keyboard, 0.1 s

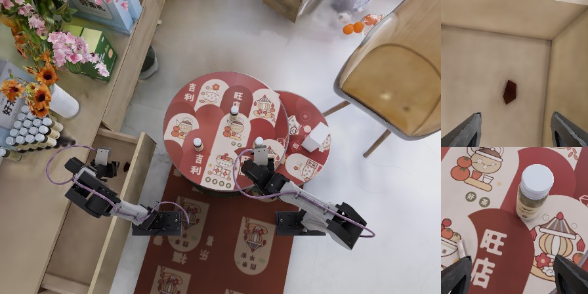R 146 1144 236, -6 77 63, 99 -1 11, 66. L -506 1271 249, 14 86 50, 99 -9 -13, 55. Camera 1262, 0 97 25, 100 0 0

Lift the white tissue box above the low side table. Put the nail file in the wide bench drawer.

R> d6 r2 w1 i1 e1 z2 L> r10
